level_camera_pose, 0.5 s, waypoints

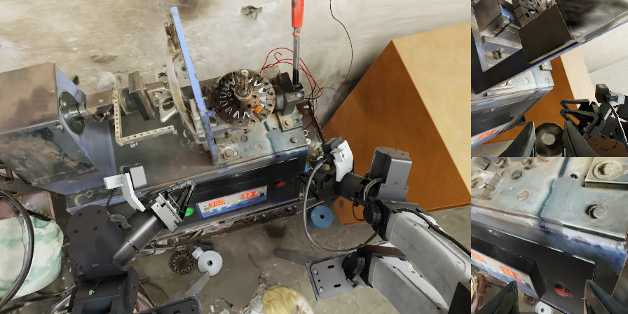R 174 672 169, -66 57 49, 72 30 63, 47. L -94 550 107, 62 31 72, 57 -81 -14, 21. Camera 1015, 0 96 29, 100 0 0
R543668292434557549572530563047 L476638277562531572557419486021

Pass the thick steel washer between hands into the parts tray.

R525645282422537551563538568048 L482618272570534563515407533000
